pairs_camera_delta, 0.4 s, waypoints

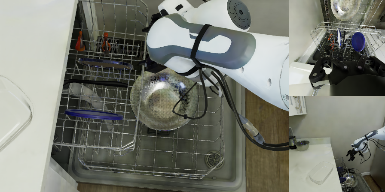R -4 -131 1025, -55 9 83, -9 98 -16, 88. Camera 852, 4 -34 -94

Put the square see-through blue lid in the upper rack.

position x=-1 y=+1 z=-1 rotation rx=-0.6 ry=+0.3 rz=-0.1
